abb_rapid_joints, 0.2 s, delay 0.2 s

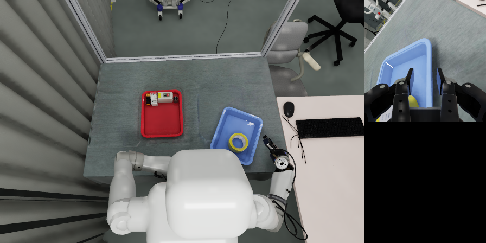R joints 9 -21 -25 -78 23 -11 38, 355 -469 95, 85 9 -52, -31 -72 -62, 39. L joints -45 12 -104 -95 -121 -11 -38, 283 -114 91, 46 -69 -56, 27 -49 83, 32. Camera 25 33 1234, 37 -2 -93, -3 -100 1
T_ROB_R: MoveAbsJ [9.4,-20.8,-25.0,-78.1,23.3,-11.0,38.1], vmax, fine, tool0;
T_ROB_R: g_MoveTo 38.9;
T_ROB_L: MoveAbsJ [-44.9,12.1,-104.0,-95.1,-121.4,-11.5,-37.9], vmax, fine, tool0;
T_ROB_L: g_MoveTo 32.2;

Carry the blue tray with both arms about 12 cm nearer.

T_ROB_R: MoveAbsJ [10.2,-21.5,-25.8,-79.8,22.5,-10.0,39.3], vmax, fine, tool0;
T_ROB_R: g_MoveTo 39.1;
T_ROB_L: MoveAbsJ [-45.5,13.4,-103.7,-97.9,-120.7,-12.5,-39.1], vmax, fine, tool0;
T_ROB_L: g_MoveTo 32.9;
